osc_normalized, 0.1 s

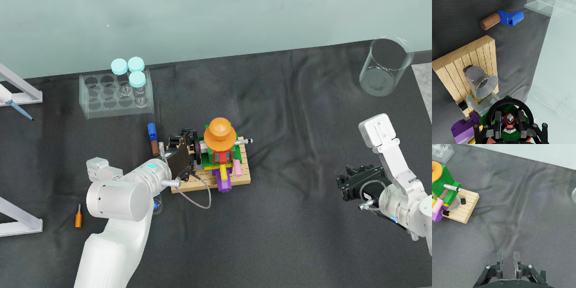R 444 -210 174, 66 26 -70, 37 -93 0, 16. L 546 69 127, 61 -46 -65, 74 2 68, 25. Camera 86 69 1083, 44 -5 -90, -11 -99 0

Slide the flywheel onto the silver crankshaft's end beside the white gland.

[0.000, 0.000, 0.000, 0.000, 0.000, 0.000, 0.56, -0.041, 0.036, 0.048, 0.003, -0.005, 0.001, 0.29]
